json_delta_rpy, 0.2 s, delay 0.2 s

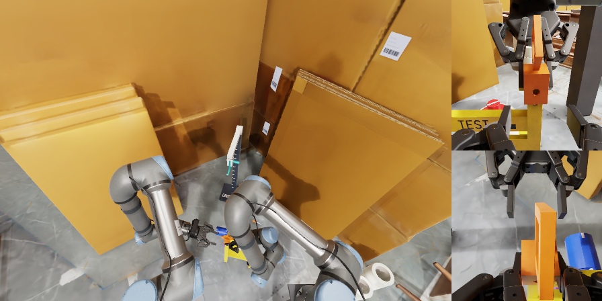R 323 21 406, 14 69 -71, 98 -18 1, 33. L 336 89 406, -20 -95 -26, -98 21 0, 58. Camera -73 52 1576, 70 -1 -72, 0 -100 2

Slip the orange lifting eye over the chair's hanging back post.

{"right": {"position": {"x": 0.1, "y": 0.1, "z": -5.8}, "grip": 0.00}, "left": {"grip": 0.67}}
